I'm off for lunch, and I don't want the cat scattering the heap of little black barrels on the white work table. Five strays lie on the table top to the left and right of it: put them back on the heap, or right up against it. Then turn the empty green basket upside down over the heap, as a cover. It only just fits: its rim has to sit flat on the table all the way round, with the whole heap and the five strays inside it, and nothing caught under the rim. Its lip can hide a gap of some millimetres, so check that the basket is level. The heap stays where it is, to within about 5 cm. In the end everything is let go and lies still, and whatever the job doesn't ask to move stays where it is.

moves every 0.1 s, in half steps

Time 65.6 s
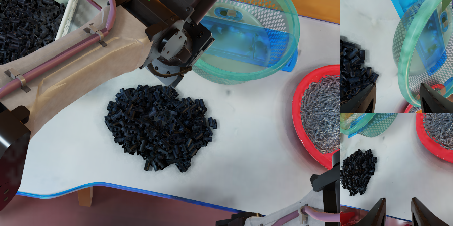C564 R578663302467560572582556491025 L529664353537586535558449564045

L501496516508498500500
L501492515508498500500
L499492514508498500500
L497494512506498501500
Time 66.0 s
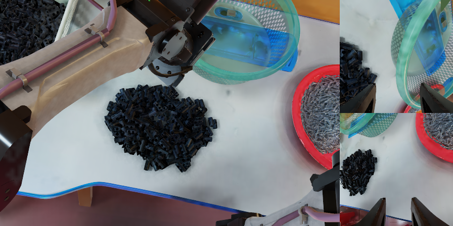C564 R578663302467561572582556491025 L529664354538586535558448563045

L497494512506496501500
L497494512506498501500
L496494511506498501500
L498494510506498501500
L497494512506498501500
L497494512506498501500
L497494512506498501500
L496494511506496501500
L496494511506496501500
L504512519506498501500
L511528525506498501500
L515534528
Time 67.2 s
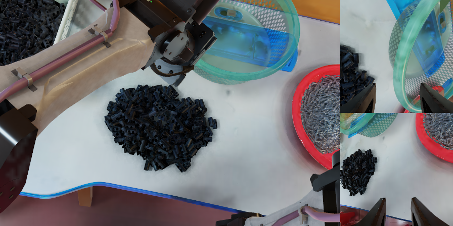C564 R578663302467560572582556491025 L531666355538585536558448563045

L513536525
L511524523
L511512525506498501500
L510506522506498499500
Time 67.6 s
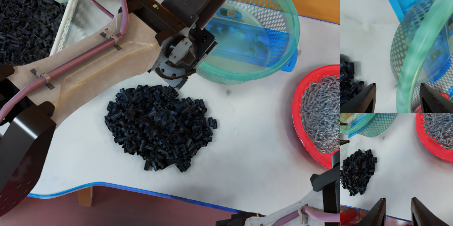C564 R578663302467560572582556491025 L533672358538586536558448563045

L506508518506498501500
L501512513
L503514515
L504512517
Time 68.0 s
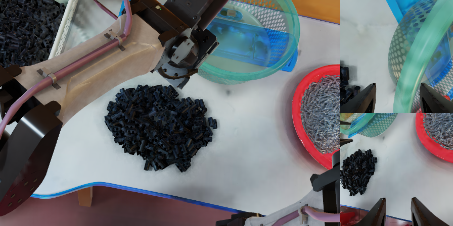C564 R578663302467560572582556491025 L534674359537586536558449563045

L503506515506498501500
L501500513506498501500
L498496510506498501500
L498496510
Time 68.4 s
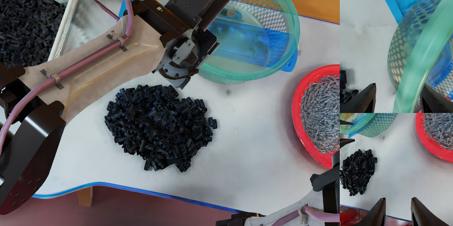C564 R578663302467560572582556491025 L534675359537586536558448563045

L498496510
L498498510
L498498508
L498498508
L498498510
L496498507
L496498507
L498498508
L496498507
L496498507
L496498507503498503495
L496498507503498503495
L496498507503498503492
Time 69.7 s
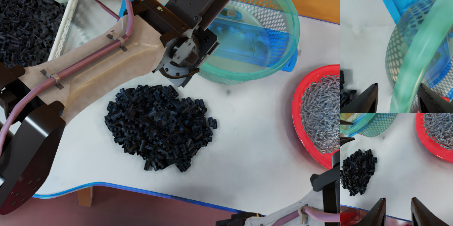C564 R578663302467560572582556491025 L535675360538585536558448563039

L496500507503498503492
L495502505503498503492
L495502505503498503492
L495502503502498502492
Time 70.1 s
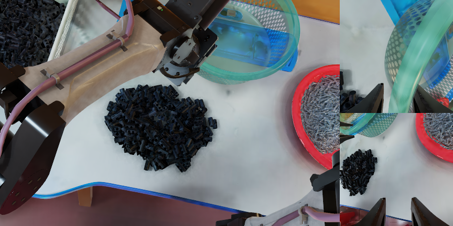C564 R578663302467560572582556491025 L535675360538585537558447563027

L495502503502498502492
L497502503502498502492
L497500503502498502492
L495502503502498502492
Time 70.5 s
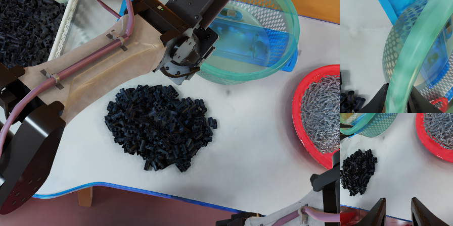C564 R578663302467560572582556491025 L535674360538585537557447562016

L494504501502498502493
L494506501502500502494
L496504501502500502495
L496504501502500502495
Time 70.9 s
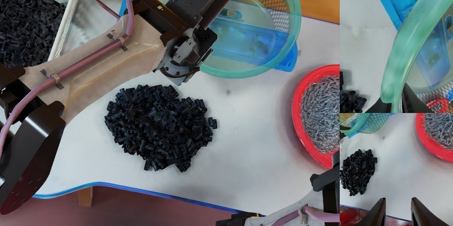C564 R578663302467560572582556491025 L534675360537585537557448563007

L498502502502500502495
L499500504504500501495
L499496504
L501494506
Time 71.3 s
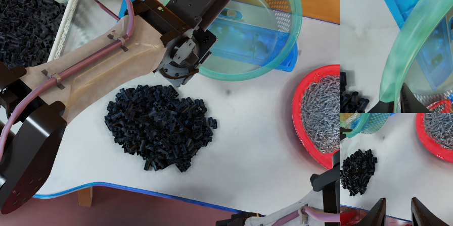C564 R578663302467560572582556491025 L534675360536586536558449563005

L498466502516512499506
L494438499526526502500
L491414494536536502500
L491388492543542501500
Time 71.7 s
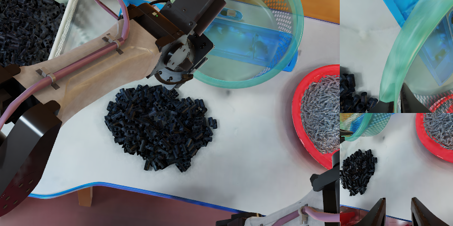C564 R578663302467560572582556491025 L532675357537585537566448554005

L500364498552544497500
L509346506557544492500
L514338509561546491500
L515344507563546491500
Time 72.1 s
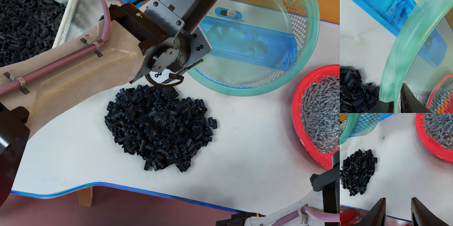C564 R578663302467560572582556491025 L530664355543579543576443530005

L514354503563544493500
L513362499562544495500
L513364497562542495500
L515360495565542493500
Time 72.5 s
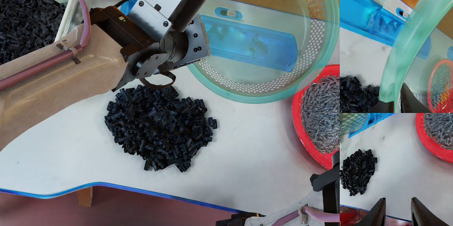C564 R578663302467560572582556491025 L529654354549571550582442502005

L514358493567540494500
L514358493569540494500
L514358491569538494500
L514360491569536494500
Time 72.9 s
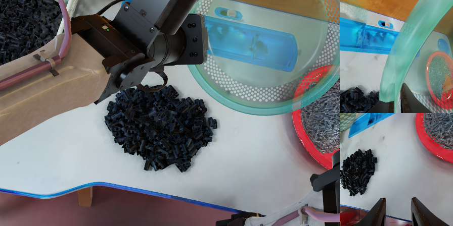C564 R578663302467560572582556491025 L529645352556562555582449474005

L512364490571534495500
L511366488571534495500
L511368488573532495500
L511368486573532493500
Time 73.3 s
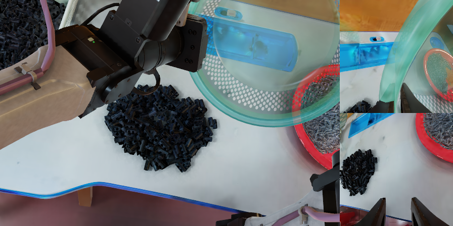C564 R578663302467560572582556491025 L529638351562552559579462451005

L509368486575530493500
L508368483577528494500
L508368483577526494500
L508368481577524494500
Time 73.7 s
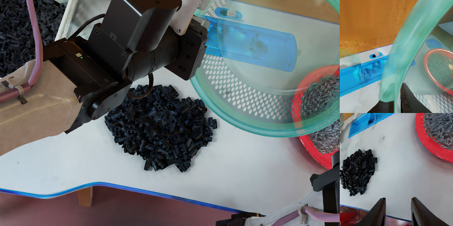C564 R578663302467560572582556491025 L530632349567540562573481434005

L506370481579522492500
L504374480579522492500
L500376480579520492500
L500376480579518492500
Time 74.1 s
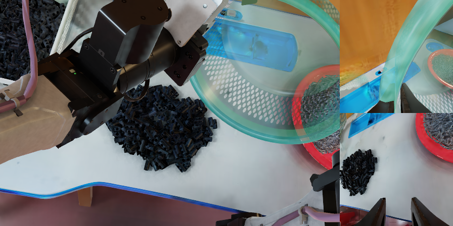C564 R578663302467560572582556491025 L530629348572528564565505424005

L498376479581516493500
L497378477581514493500
L495382476582512491500
L495388476582510491500
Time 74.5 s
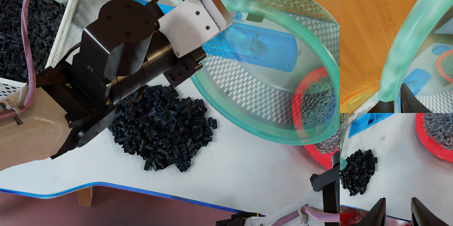C564 R578663302467560572582556491025 L531625347575514564559530425005

L495394476584508491500
L494404478581504493500
L494422478581502495500
L494440480577500496500
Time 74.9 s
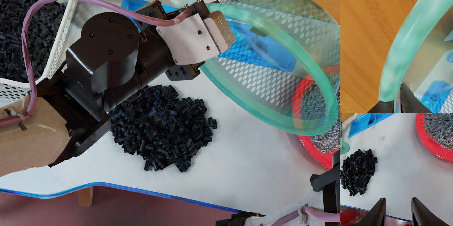C564 R578663302467560572582556491025 L531619346577496564556554437005

L494452480576498498500
L492454478576496498500
L490452478577492496500
L489454477577490494500
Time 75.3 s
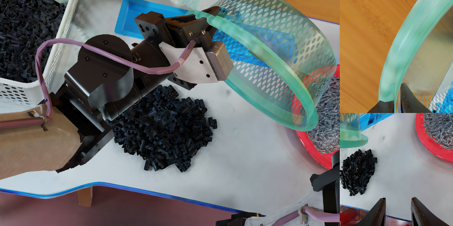C564 R578663302467560572582556491025 L532622346577483562552573455005

L488460479571488505500
L488468479562488515500
L488472479557486522500
L490478481550488523500
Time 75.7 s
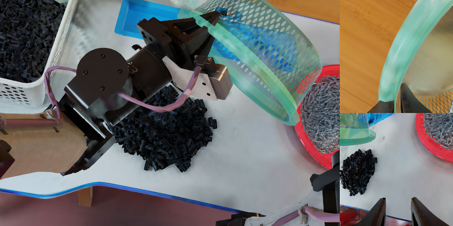C564 R578663302467560572582556491025 L532624346576478561543587477005

L492486482541490521500
L493492484533494517500
L495492487528496512500
L494494489525496509500
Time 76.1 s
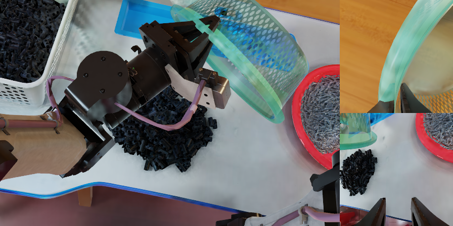C564 R578663302467560572582556491025 L532627346577480561533594489005

L494496489523496509500
L494494489521496508500
L494490489521498507500
L494488489518498504500
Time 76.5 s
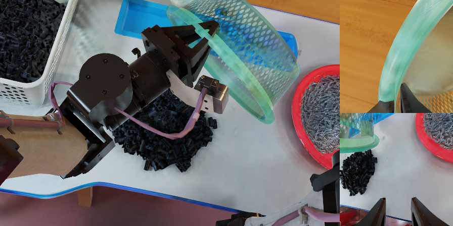C564 R578663302467560572582556491025 L533630346577482561526596495005

L494484489514500501500
L492480488511500496500
L493476486509502494500
L493476486509502494500
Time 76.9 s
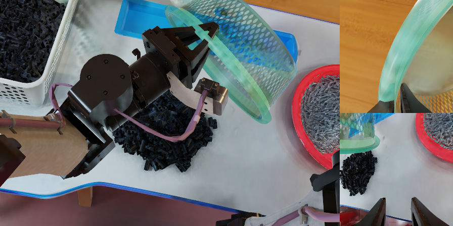C564 R578663302467560572582556491025 L533630346577483561524597497005

L493476486509502494500
L493476486509502494500
L493476486508502493500
L493476486508502493500
L494472489508502493500
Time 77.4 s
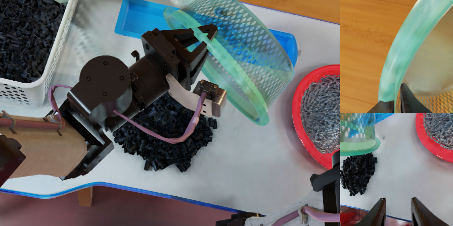C564 R578663302467560572582556491025 L533631346577484561523597497005

L494468489510502492500
L494468489510502492500
L494468489510502492500
L494468491510502492500
L493486486517498496500
L492502482524496501500
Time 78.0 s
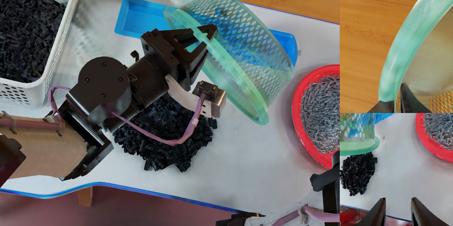C564 R578663302467560572582556491025 L532631345577482561523597499005

L492520480528494504500
L494528482527494508500
L493514486526494503500
L490498490521496498500
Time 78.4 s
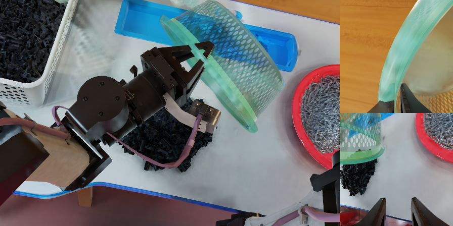C564 R578663302467560572582556491025 L533638343578480560518598509005

L488502491515496497500
L487506493509498496500
L487510493507498497500
L489514496
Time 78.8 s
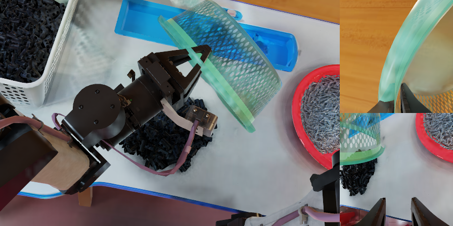C564 R578663302467560572582556491025 L532638342577477559519597513005

L489518496
L491520496
L492520498
L494518499
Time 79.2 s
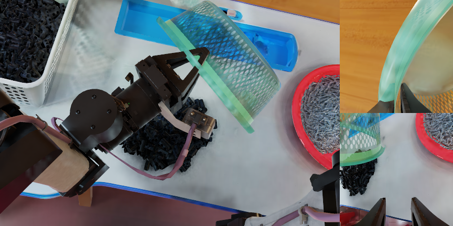C564 R578663302467560572582556491025 L531639341577475559520597515005

L494518501
L494518501
L494518501
L494516501
L494518501
